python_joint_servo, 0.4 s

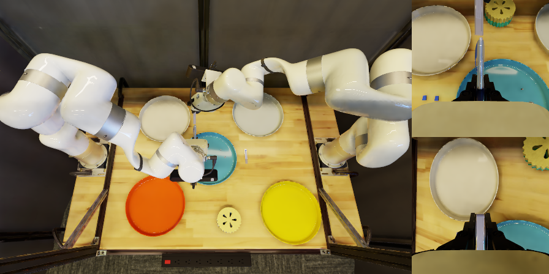R joints -13 14 -66 -8 25 80, 141 76 200, 16 42 -89, 12 -90 -41, 10. L joints -13 12 -58 43 63 50, 28 79 135, 61 0 -79, 0 -100 -1, 10. Camera -306 39 1015, 37 -1 -93, 0 -100 0
right.servo_j([-0.222, 0.252, -1.155, -0.147, 0.429, 1.400])
right.gripper.move(0.010)
left.servo_j([-0.220, 0.209, -1.004, 0.745, 1.104, 0.880])
left.gripper.move(0.010)

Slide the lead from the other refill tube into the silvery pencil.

right.servo_j([-0.207, 0.244, -1.149, -0.304, 0.432, 1.529])
right.gripper.move(0.004)
left.gripper.move(0.004)
